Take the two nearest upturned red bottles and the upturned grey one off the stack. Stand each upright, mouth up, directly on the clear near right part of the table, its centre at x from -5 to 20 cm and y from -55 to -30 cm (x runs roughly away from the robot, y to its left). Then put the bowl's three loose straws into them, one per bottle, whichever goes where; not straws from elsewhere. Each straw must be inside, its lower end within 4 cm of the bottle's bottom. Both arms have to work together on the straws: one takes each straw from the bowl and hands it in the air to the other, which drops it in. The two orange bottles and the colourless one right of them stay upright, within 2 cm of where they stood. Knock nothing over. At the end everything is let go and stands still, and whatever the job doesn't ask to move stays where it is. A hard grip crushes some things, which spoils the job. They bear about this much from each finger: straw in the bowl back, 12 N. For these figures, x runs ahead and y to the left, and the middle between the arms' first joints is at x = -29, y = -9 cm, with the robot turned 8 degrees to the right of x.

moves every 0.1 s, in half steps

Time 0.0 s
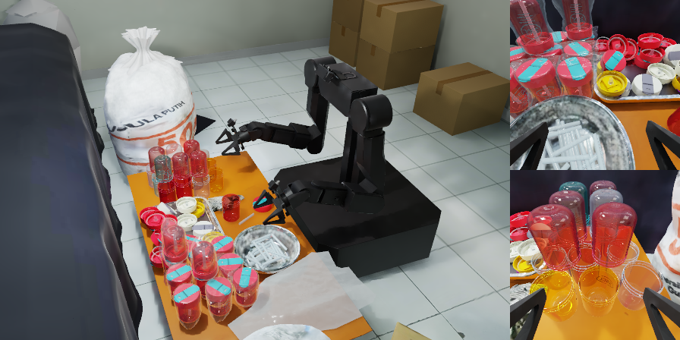C534 R461773696411536470468500595099e567785745 L503776584413539468466502594099e616785613

R486504510495494513491
R472506520491488526491
R465526538493490525495
R467536545494492521500
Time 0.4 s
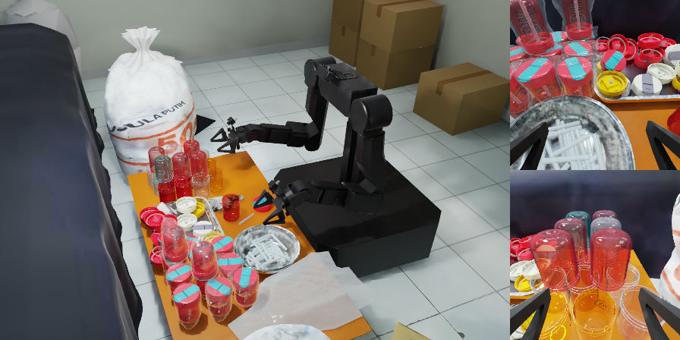C534 R455770698409513461460501592090e566783751 L503776584413539468466502594099e616785613

R475540536493490519500
R478538532495492515500
R480534531497494509500
R482522515
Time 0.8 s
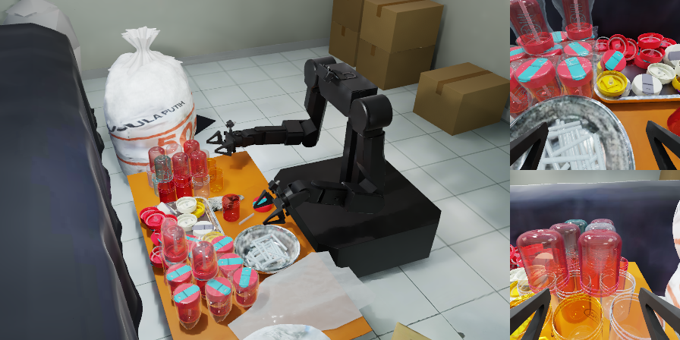C534 R451775703411500455455501589090e564781756 L503776584413539468466502594099e616785613

R482512504
R481498493
R481490489
R483494490
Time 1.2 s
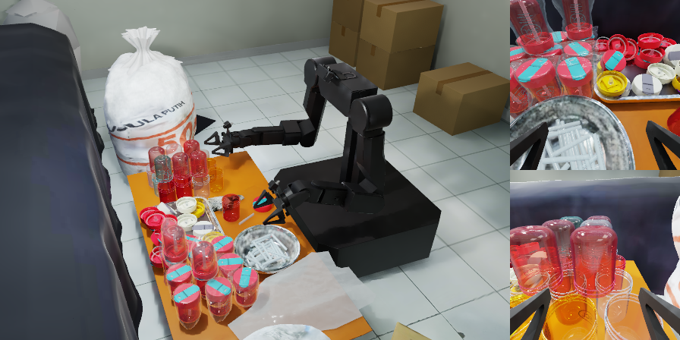C534 R448776703410500456456502590090e561781756 L503776584413539468466502594099e616785613

R484498490
R487496489
R493496489
R497496490
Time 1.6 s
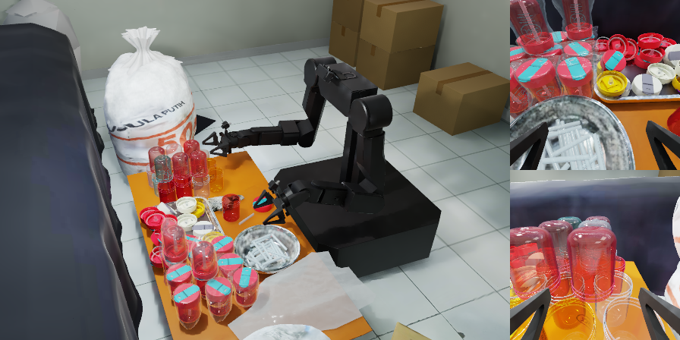C534 R446776703410500456456502590090e559781755 L503776584413539468466502594099e616785613

R499496491
R498496493
R499496491
R498496495
R499498497
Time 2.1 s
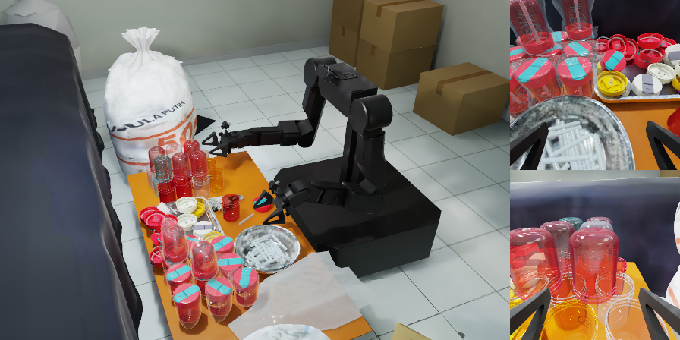C534 R446776702411500455455502589090e559781755 L503776584413539468466502594099e616785613

hold
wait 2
R479500488
R456502476
R441498470
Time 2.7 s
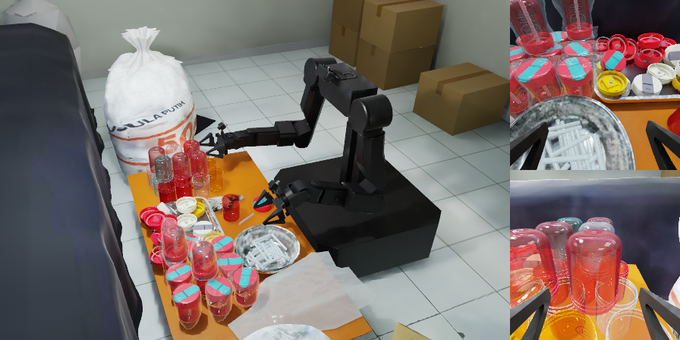C534 R440776699411500455455500589090e554781753 L503776584413539468466502594099e616785613

R442500471
R452508472
R459510473
R471508481
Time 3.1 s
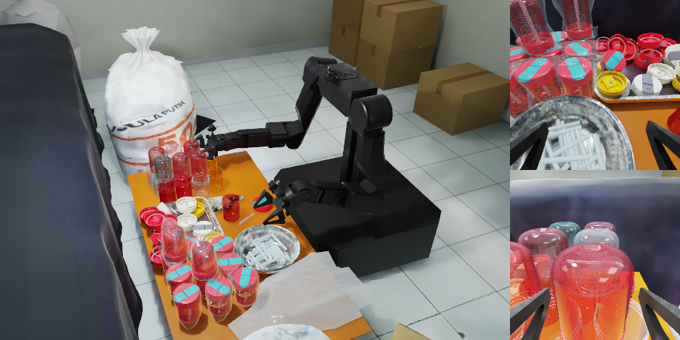C534 R430775695411500455455500589090e544779749 L503776584413539468466502594099e616785613

R481506487
R494506494500502500470
R499506496500502500470
R504504495498500499483
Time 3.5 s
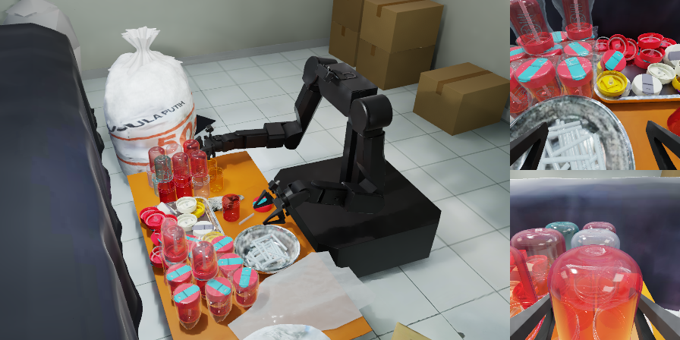C534 R429776694410500456456500590070e542779747 L503776584413539468466502594099e616785613

R504504495498500499491
R504504495499500497492
R504504495499500497492
R503490497
R503478497
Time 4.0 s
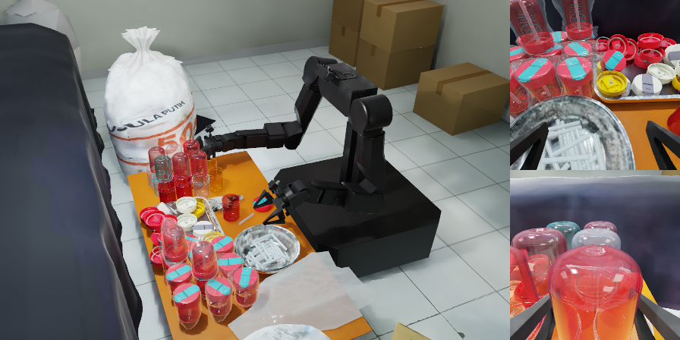C534 R429776693410501456456500590069e542779747 L503776584413539468466502594099e616785613

R502448501
R499418502
R499424502495500507490
R495446507495500509490
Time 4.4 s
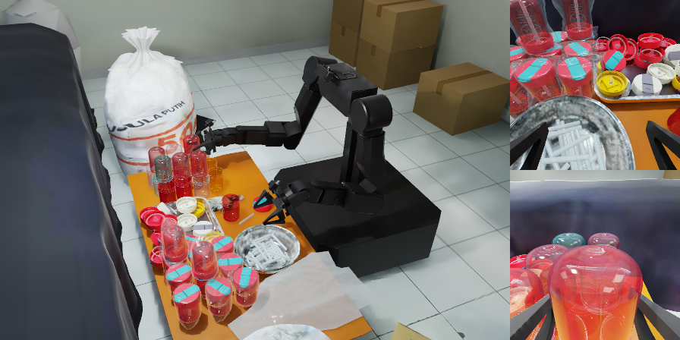C534 R430768692411502455455500589069e541779747 L503776584413539468466502594099e616785613

R497478509
R497488509
R497488509
R496488511
R497488508
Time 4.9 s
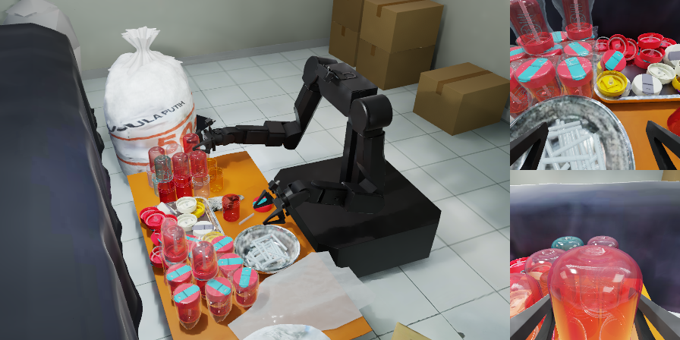C534 R429767692411501455455501589069e541779747 L503776584413539468466502594099e616785613

R499490504
R499492502
R499496502
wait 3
R521498512
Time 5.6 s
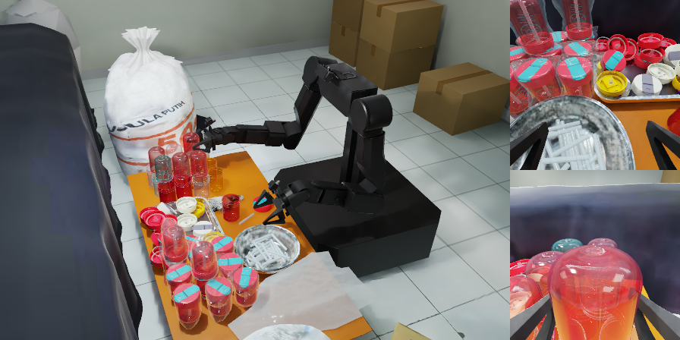C534 R429765692411500455455501589069e542779747 L503776584413539468466502594099e616785613

R543498524
R561508532
R568530535
R567526532
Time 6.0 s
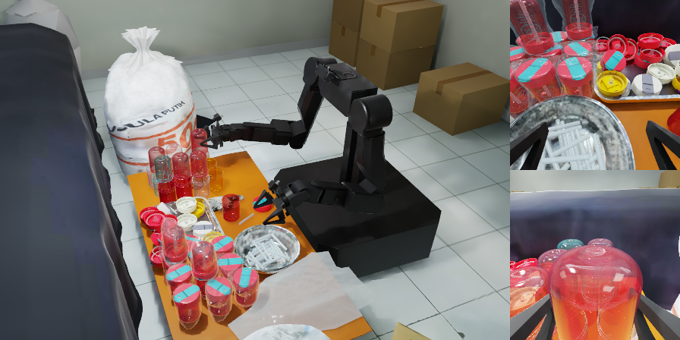C534 R439764698411499455455501589069e550780751 L503776584413539468466502594099e616785613

R563512531
R562512535519502507490
R561516537534502512490
R560518540541502510490
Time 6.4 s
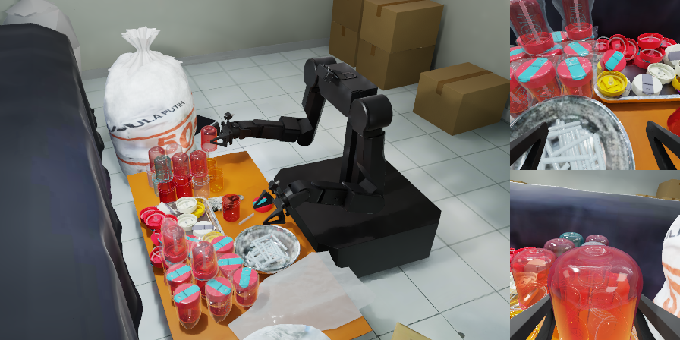C534 R449764704410499456457486589069e560779759 L503776584413539468466502594099e616785613

R557516542540502512490
R555512543538502513490
R552516546538502512490
R550514550540502512490
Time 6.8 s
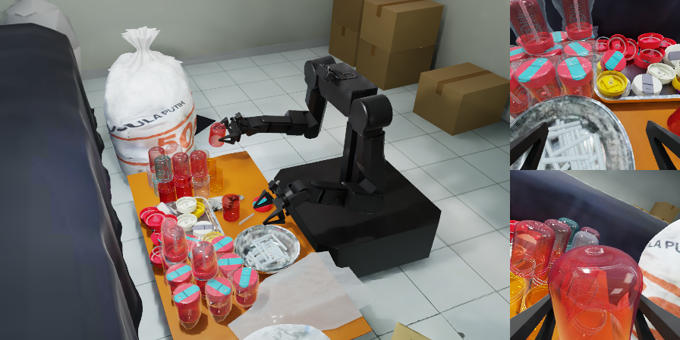C534 R458764713409501458462457582069e568775770 L503776584413539468466502594099e616785613

R548514551540502512490
R550514550538502512490
R550514550539504510490
R550514550541504510490
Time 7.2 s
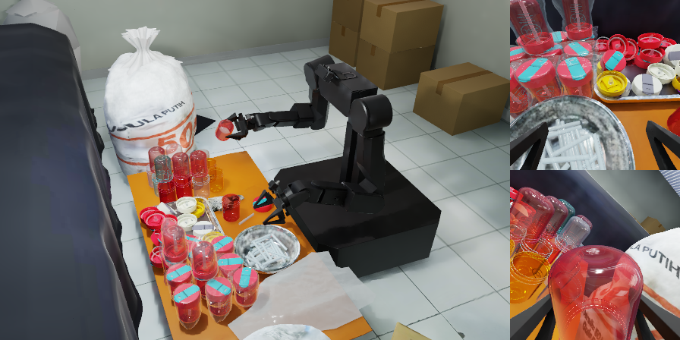C534 R466764723408502461470433568069e576768780 L503776584413539468466502594099e616785613

R548512549540502512490
R548514549538502512490
R548516549538502512490
R550516550539502510490
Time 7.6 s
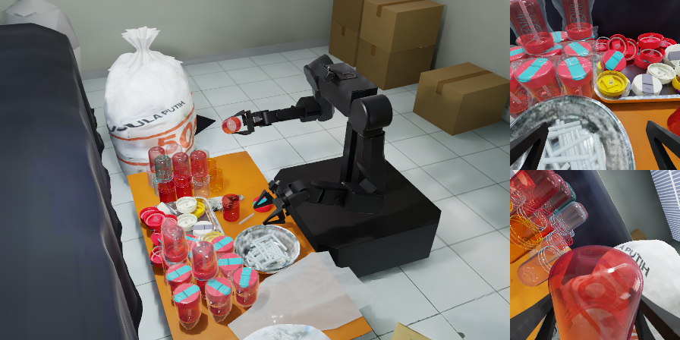C534 R473764732407501464480414547069e585760788 L503776584413539468466502594099e616785613

R548516549539502510490
R548512549541502510490
R548514549539502510490
R534512531567500522490
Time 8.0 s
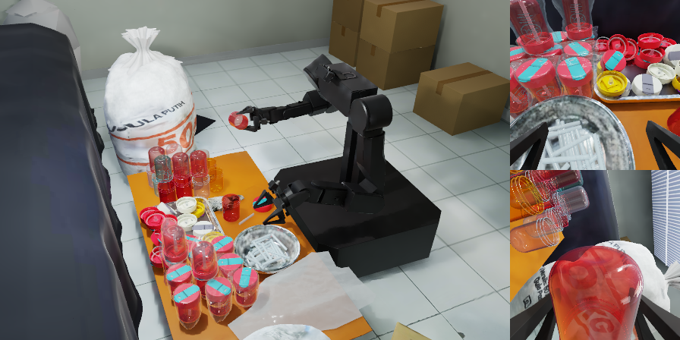C534 R481764741406501466493402516069e592752794 L503776584413539468466502594099e616785613

R517516512596500530490
R508514501597496531490
R511522500598494529490
R514526503599496527490
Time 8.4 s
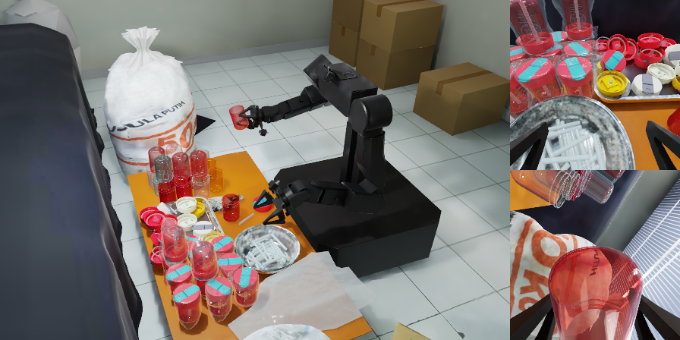C534 R481762742406500467520419445069e589746799 L503776584413539468466502594099e616785613

R513524500599498527490
R515544495570496519490
R517564489541494510490
R513588500538498505490
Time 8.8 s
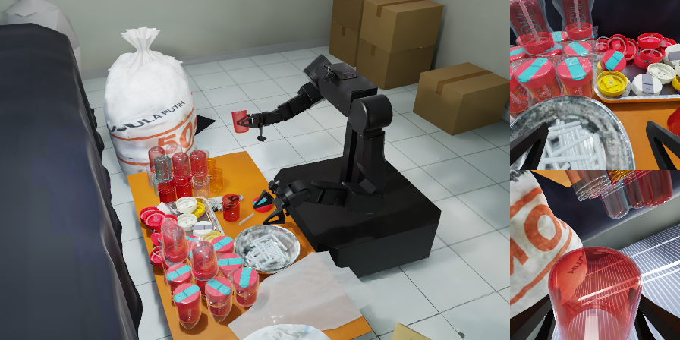C534 R482768741406500465532458415069e584742803 L503776584413539468466502594099e616785613

R503592510538502505490
R500584506537500509490
R502584505538500507490e447500505
R504588508540502508490e440496506
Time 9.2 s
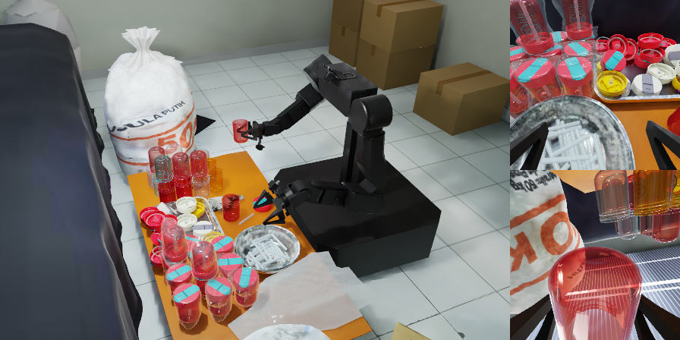C534 R482782742406500467533485407069e578744802 L503776584413539468466502594099e616785613

R505584498544492507490
R503558503523498502490
R506554502510498497490
R507550505e458500498
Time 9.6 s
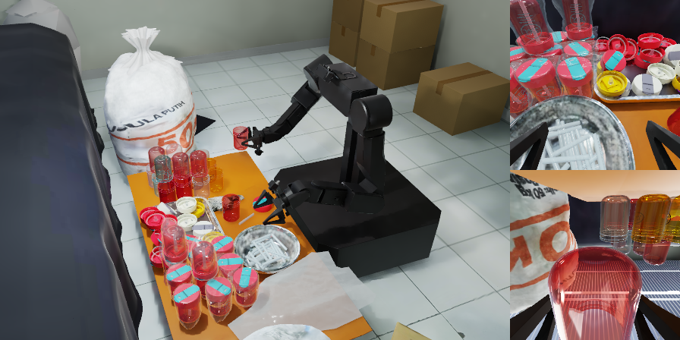C534 R482791741406501467533498406069e570744802 L503776584413539468466502594099e616785613

R505556504e452500498
R506542502506496494490
R504534508
R504532506e469498497
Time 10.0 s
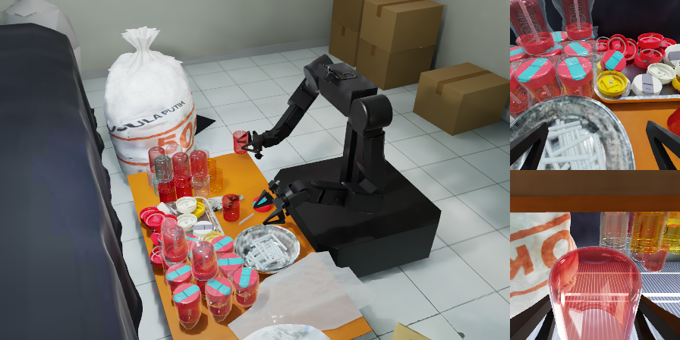C534 R482797741406502467533498406069e564744802 L503776584413539468466502594099e616785613

R505534504e460496499
R504530499507494498490
R504524508
R504526506
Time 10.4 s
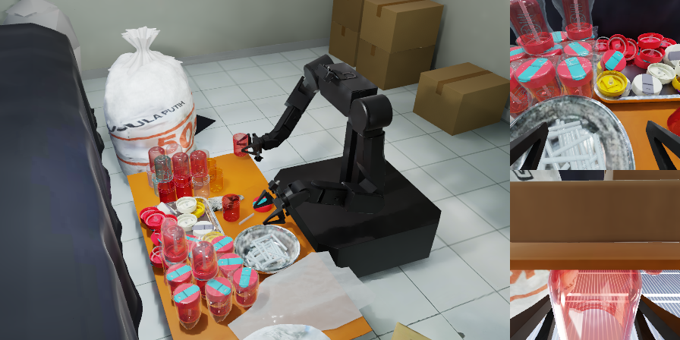C534 R482800741406502466534499406069e559744801 L503776584413539468466502594099e616785613

R508528503e465494496
R505526504e456492497
R504520499505494498490
R504512508
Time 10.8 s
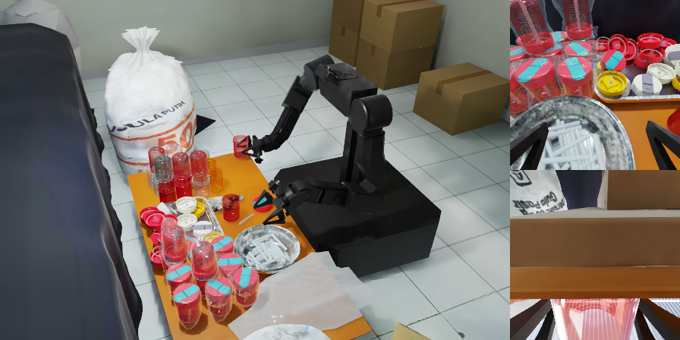C534 R482802740406501465535499406069e554743801 L503776584413539468466502594099e616785613

R506512508
R506512506
R506512506
R506512506
R505510504
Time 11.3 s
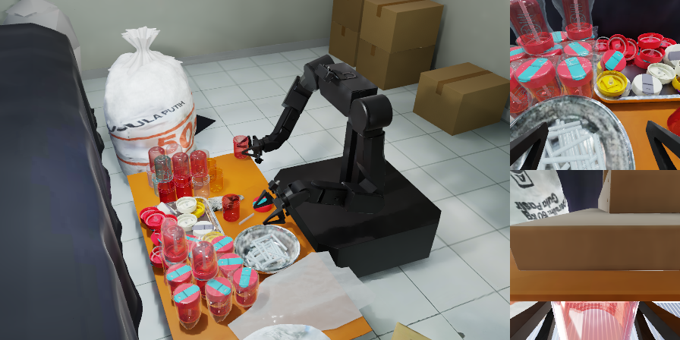C534 R482803741406502465535499406069e554743801 L503776584413539468466502594099e616785613

R505508504
R504504501
R502502501
R502502501
hold
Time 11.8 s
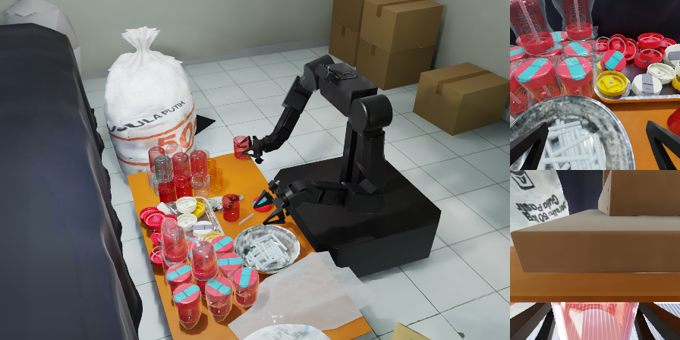C534 R482803741406502465535499406069e554743801 L503776584413539468466502594099e616785613

R502502501501500498514
R502502501501500498505
hold
hold
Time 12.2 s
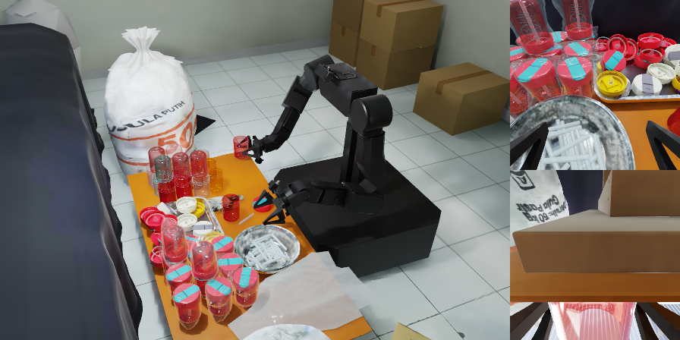C534 R482803741406503465535499406074e554743801 L503776584413539468466502594099e616785613

hold
hold
hold
R500494500500500500517
R500488500500500500517
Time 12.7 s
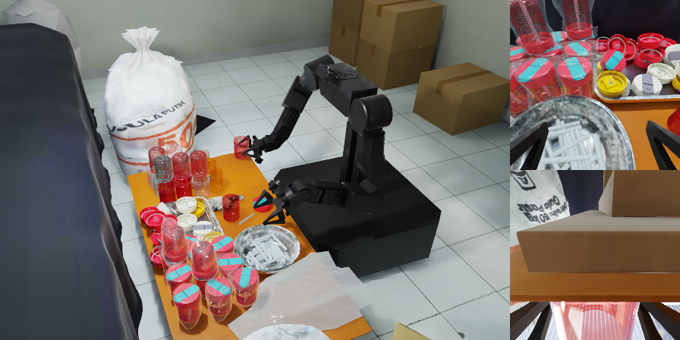C534 R482803742406503465535500406084e553741802 L503776584413539468466502594099e616785613

R501440498500500500510
R503396497e468418535
R508366490480496497500e466394541
R506362479465494492500
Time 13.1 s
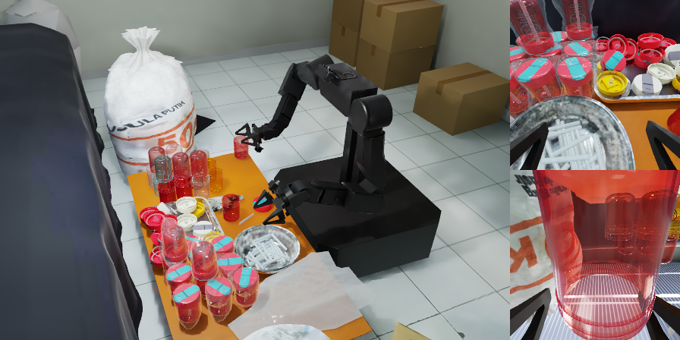C534 R481785744406505467532492406089e548726807 L503776584413539468466502594099e616785613

R512370483461498490500
R511368481459496490500
R505416485433496480500
R503462484406498471500
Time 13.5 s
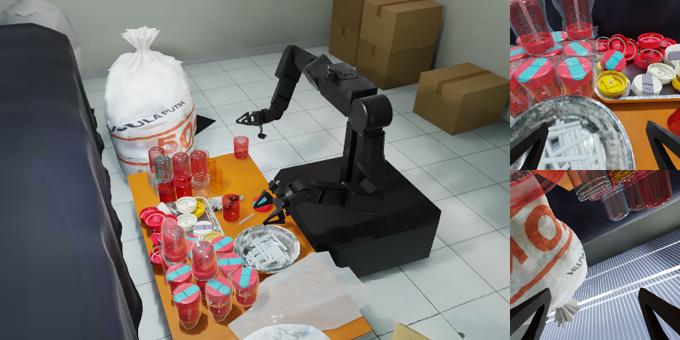C534 R482764741407503464531456416089e544707811 L503776584413539468466502594099e616785613

R502504505403506463500
R500514517406508465500
R496512518405510464500
R500512513403508463500
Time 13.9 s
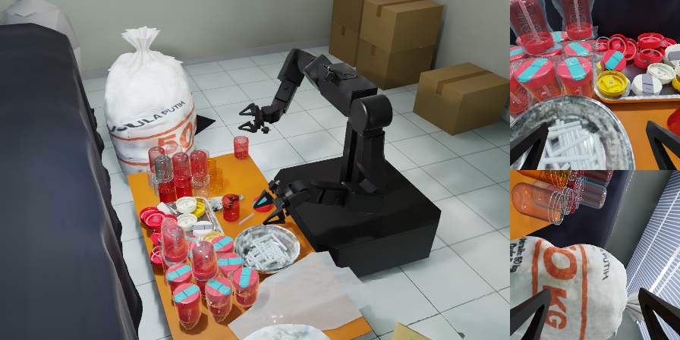C534 R482763741407503464504402483089e549713812 L503776584413539468466502594099e616785613

R503512510405506464500
R502512505405506464500
R498506476434504476500
R491494442465500492500
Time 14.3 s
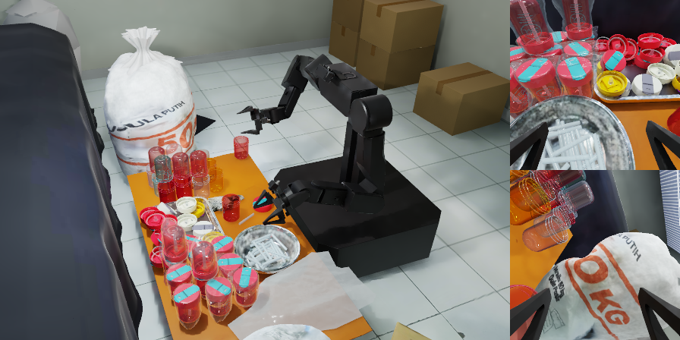C534 R481767741406506466481409537089e553722810 L503776584413539468466502594099e616785613

R486484425466496494500
R487488430467498492500
R487490430469498493500
R487490430467498492500
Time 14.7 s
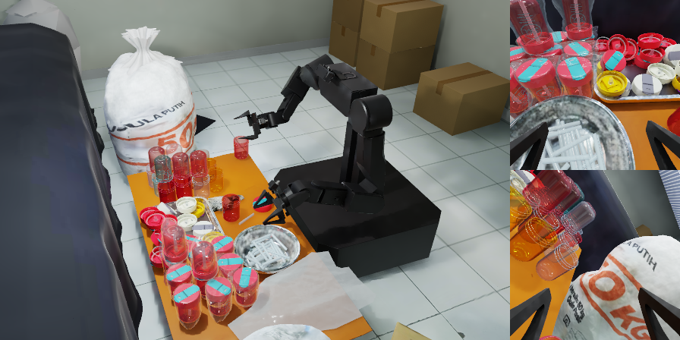C534 R479767728407505463474420554089e554734806 L503776584413539468466502594099e616785613

R487488430469498493500
R487488430469498493500
R487488430467498492500
R487488430469498493500
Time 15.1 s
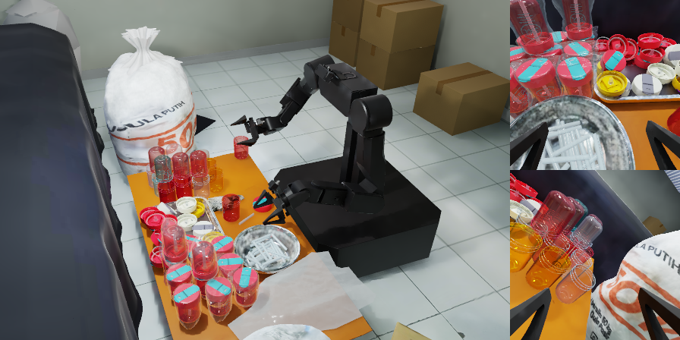C534 R476767715408505461468435568089e553747798 L503776584413539468466502594099e616785613

R487488430469498491500
R485488429467498490500
R485488429469498493500
R485492429469498491500
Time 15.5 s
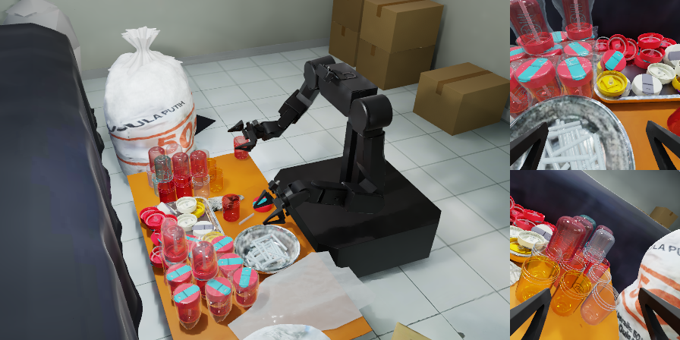C534 R474766702409504459462453580089e552758788 L503776584413539468466502594099e616785613

R482498432469498491500
R477500434471500492500
R471510439472500490500
R466514441472498490500
